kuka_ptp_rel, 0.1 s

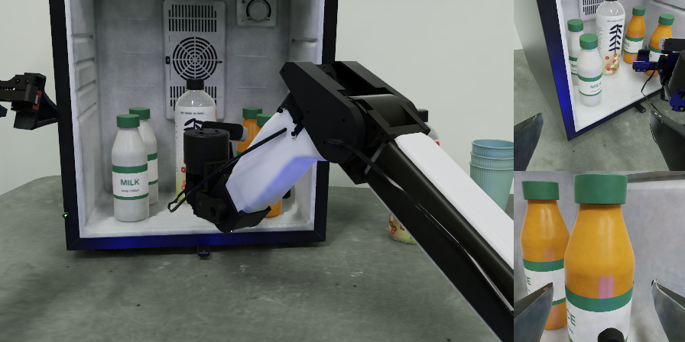R joints 47 145 101 46 64 0, 533 21 130, 95 -31 -1, -31 -95 -1, 78. L joints 5 33 39 -27 19 8, 263 271 252, 90 -23 -38, -24 -97 0, 87. Camera -339 -108 346, 96 15 -25, 16 -99 0

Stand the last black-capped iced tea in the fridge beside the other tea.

R: PTP_REL {A1 1.19, A2 -1.68, A3 -2.75, A4 1.28, A5 1.06, A6 -0.19}
R: GRIP(77.7)
L: GRIP(88.2)
